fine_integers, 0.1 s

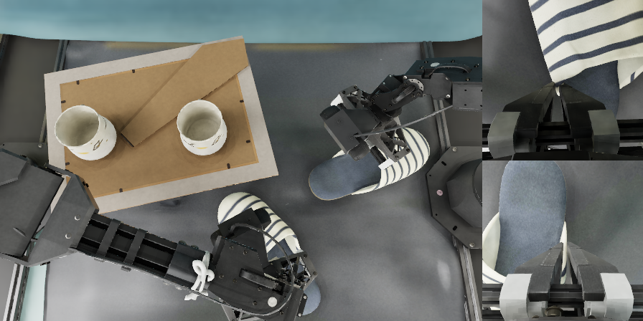R 85 -197 72, -16 23 -96, 84 54 -1, 2. L -163 -32 59, 7 7 -100, 48 -88 -3, 2. Camera -128 -2 681, 29 2 -96, 1 -100 -1
8510,-19708,7157,-13850,-25294,-1769,223,-16277,-3231,5933,-29918,-7666,-1333,197

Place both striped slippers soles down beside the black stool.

8751,-19519,7340,-13892,-25258,-1887,0,-16569,-3602,7458,-30233,-7732,-1092,0
